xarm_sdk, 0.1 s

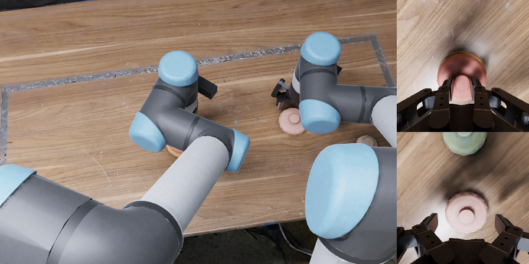R 550 -245 45, 0 0 -100, -69 -72 0, 85. L 540 46 58, -1 0 -100, -69 -73 0, 25. Camera 22 92 1146, 43 -7 -90, -16 -99 0
right.set_servo_cartesian([549.6, -245.1, 44.7, -180.0, -0.2, -43.7])
right.set_gripper_position(849)
left.set_servo_cartesian([539.6, 46.2, 58.2, 179.8, 0.3, -43.4])
left.set_gripper_position(251)

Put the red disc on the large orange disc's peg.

right.set_servo_cartesian([548.0, -245.1, 18.8, -180.0, -0.1, -43.7])
left.set_gripper_position(659)
